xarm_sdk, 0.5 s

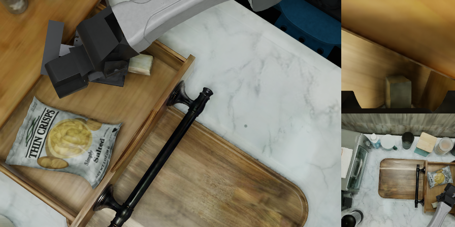R 369 -271 61, -15 -39 -91, -88 -37 30, 44. Camera 559 -22 991, -16 -11 -98, -56 83 0
arm.set_servo_cartesian([369.0, -271.1, 60.6, 161.7, -16.4, -61.8])
arm.set_gripper_position(501)

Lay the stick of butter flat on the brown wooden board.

arm.set_servo_cartesian([374.5, -275.5, 68.1, 162.5, -18.7, -61.5])
arm.set_gripper_position(505)
